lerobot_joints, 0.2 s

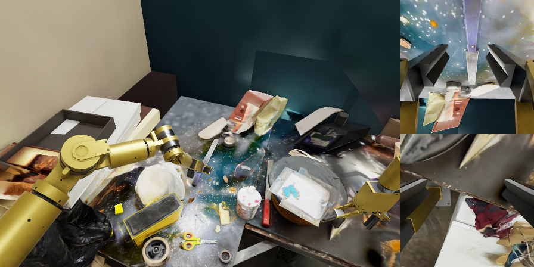R joints -55 33 89 -113 74 135 44, 366 -468 121, -1 1 -100, -1 -100 -1, 91. L joints -11 97 -142 40 -103 -47 -44, 672 42 42, 54 -22 -81, 37 93 -1, 53. Camera -28 28 879, 75 2 -66, 3 -100 0
{"right_j1.pos": -54.7, "right_j2.pos": 33.1, "right_j3.pos": 88.6, "right_j4.pos": -113.4, "right_j5.pos": 74.4, "right_j6.pos": 134.7, "right_j7.pos": 44.1, "right_grip.pos": 100, "left_j1.pos": -11.2, "left_j2.pos": 96.7, "left_j3.pos": -142.1, "left_j4.pos": 40.5, "left_j5.pos": -102.6, "left_j6.pos": -47.3, "left_j7.pos": -44.4, "left_grip.pos": 58}

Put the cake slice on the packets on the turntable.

{"right_j1.pos": -54.7, "right_j2.pos": 33.1, "right_j3.pos": 88.6, "right_j4.pos": -113.4, "right_j5.pos": 74.4, "right_j6.pos": 134.7, "right_j7.pos": 44.1, "right_grip.pos": 100, "left_j1.pos": -18.9, "left_j2.pos": 94.8, "left_j3.pos": -142.7, "left_j4.pos": 52.6, "left_j5.pos": -100.4, "left_j6.pos": -48.7, "left_j7.pos": -52.3, "left_grip.pos": 100}
